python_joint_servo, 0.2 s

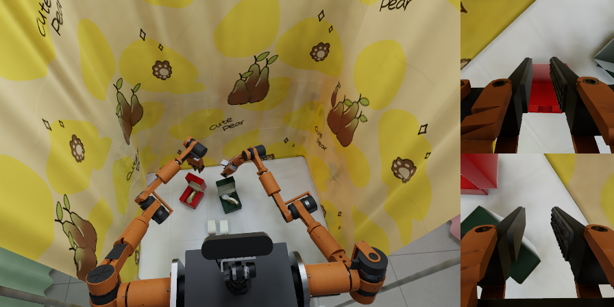R joints 156 -105 -105 -33 19 76 -39, 649 17 167, 31 32 -90, 84 -53 11, 28. L joints -144 -99 143 -47 -31 84 -10, 667 161 181, 16 -1 -99, -54 -84 -8, 20. Camera -137 13 1481, 57 -2 -82, -8 -100 -3
right.servo_j([2.722, -1.828, -1.830, -0.583, 0.328, 1.324, -0.685])
right.gripper.move(0.028)
left.servo_j([-2.518, -1.721, 2.489, -0.824, -0.533, 1.469, -0.174])
left.gripper.move(0.020)

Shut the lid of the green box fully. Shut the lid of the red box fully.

right.servo_j([2.714, -1.828, -1.830, -0.568, 0.329, 1.312, -0.692])
right.gripper.move(0.030)
left.servo_j([-2.508, -1.729, 2.491, -0.791, -0.527, 1.440, -0.164])
left.gripper.move(0.019)
